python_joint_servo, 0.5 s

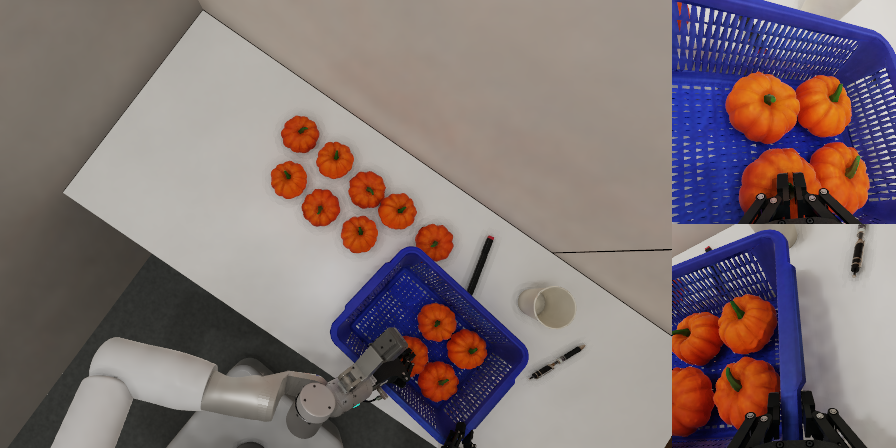R joints -4 23 -1 -122 65 45 -32, 463 -223 92, 78 19 -59, -6 -92 -38, 17. L joints -53 26 71 -97 -103 10 47, 510 -48 82, 63 -43 -64, -16 -88 44, 5. Camera 566 191 1012, 6 5 -100, 63 -78 0
right.servo_j([-0.074, 0.398, -0.026, -2.127, 1.133, 0.785, -0.566])
right.gripper.move(0.017)
left.servo_j([-0.929, 0.462, 1.247, -1.685, -1.798, 0.179, 0.818])
left.gripper.move(0.005)

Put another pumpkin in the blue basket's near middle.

right.gripper.move(0.000)
left.servo_j([-0.895, 0.452, 1.241, -1.662, -1.762, 0.173, 0.798])
left.gripper.move(0.024)
